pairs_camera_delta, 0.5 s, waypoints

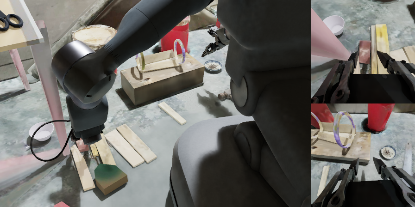R 252 -245 1453, -38 30 87, 79 -39 48, 44. L -297 133 1191, -29 23 93, 90 -28 35, 55. Camera 921, 0 -77 -64

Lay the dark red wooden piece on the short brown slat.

R: position x=+0 y=+0 z=+0 grip=+1 | L: position x=-22 y=+10 z=+44 rotation rx=+0.3 ry=-0.8 rz=-0.5 grip=+1
